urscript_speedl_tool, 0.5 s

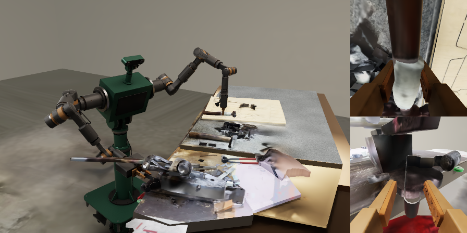R -137 762 1275, 70 12 -70, -71 5 -70, 28. L 324 689 1960, 0 100 0, 17 0 98, 22. Base. Camera 774, 0 34 94, 100 0 0

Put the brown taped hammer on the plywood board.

speedl(in_tool([-0.005, -0.009, -0.050, 0.01, -0.01, 0.01]), a=5) # right
rq_move(159) # right
speedl(in_tool([-0.126, 0.206, 0.018, -0.01, 0.00, -0.02]), a=5) # left
rq_move(255) # left
set_base([0.000, 0.000, 0.003])
